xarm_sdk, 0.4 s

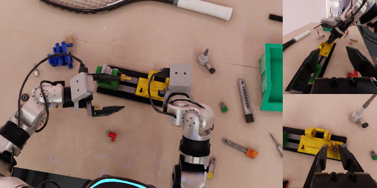R 360 -46 49, 55 12 -83, 18 -98 -2, 29. L 296 86 137, 35 -92 -20, -93 -36 2, 68. Camera 81 -19 936, 27 6 -96, 22 -98 0
right.set_servo_cartesian([360.4, -45.6, 49.3, -178.4, -34.3, 9.3])
right.set_gripper_position(298)
left.set_servo_cartesian([296.5, 85.6, 136.9, 174.7, -78.4, -63.9])
left.set_gripper_position(709)

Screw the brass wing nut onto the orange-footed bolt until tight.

right.set_servo_cartesian([358.4, -46.6, 48.6, -180.2, -34.0, 10.6])
right.set_gripper_position(289)
left.set_servo_cartesian([296.5, 85.6, 136.9, 174.7, -78.3, -64.0])
left.set_gripper_position(711)
